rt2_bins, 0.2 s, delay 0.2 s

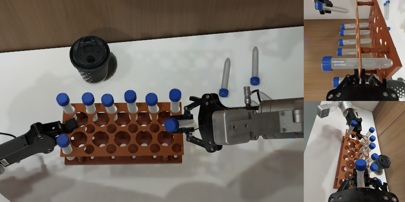R 479 -37 285, 23 85 -47, 91 -1 42, 13. L 527 150 199, 35 -94 0, 0 1 -100, 4. Camera 208 35 970, 42 -4 -91, -10 -100 0

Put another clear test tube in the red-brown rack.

0 121 148 136 146 137 110 255 128 128 128 128 128 128 255
